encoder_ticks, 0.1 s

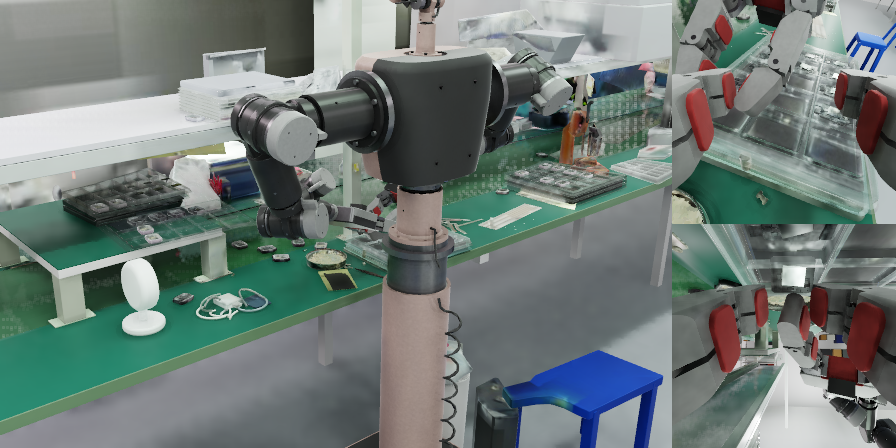R joints -58 78 -88 47 69 -90 -102, 417 -216 61, 6 86 -51, -100 7 2, 47. L joints -97 -115 147 -65 -30 32 33, 351 -237 82, 15 -89 -43, -97 -21 10, 106. Torso joints 72. Base. Camera -1158 1209 860, 72 -60 -34, -64 -77 0
1388,2931,1047,2585,2829,1020,886,47,939,744,3722,1314,1701,2411,2427,106,72,0,0,2048

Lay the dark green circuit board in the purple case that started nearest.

1384,2932,1047,2588,2830,1021,887,39,937,741,3723,1314,1702,2414,2426,106,72,0,0,2048
